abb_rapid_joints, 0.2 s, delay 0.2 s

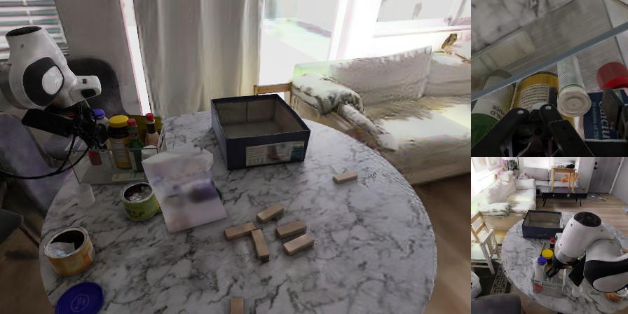R joints 13 23 9 -121 -18 159 23, 594 239 103, 24 5 -97, -21 98 -1, 45. Camera 242 -517 571, 67 48 -57, 59 -81 1
MoveAbsJ [12.7,23.3,8.9,-120.9,-17.6,158.8,23.1], vmax, fine, tool0;
g_MoveTo 45.2;

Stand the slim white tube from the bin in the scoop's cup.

MoveAbsJ [13.4,23.3,7.8,-121.3,-17.8,160.6,23.2], vmax, fine, tool0;
g_MoveTo 45.3;
